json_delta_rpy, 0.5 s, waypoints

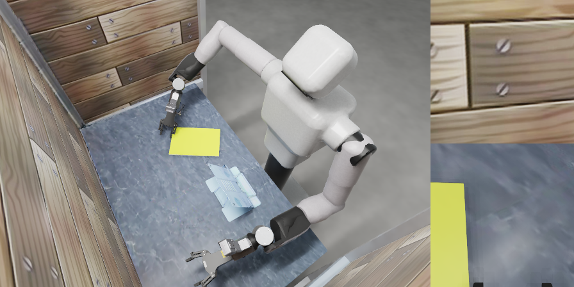R 392 -433 21, 60 48 -64, 73 -65 21, 43. L 570 218 136, 95 -14 -27, -14 -99 2, 70. Camera 570 357 1075, -29 -48 -83, -86 51 0

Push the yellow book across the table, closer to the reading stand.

{"right": {"position": {"x": -29.4, "y": 13.3, "z": -1.7}, "rotation": {"roll": 0.4, "pitch": 0.1, "yaw": -1.3}, "grip": 0.62}}
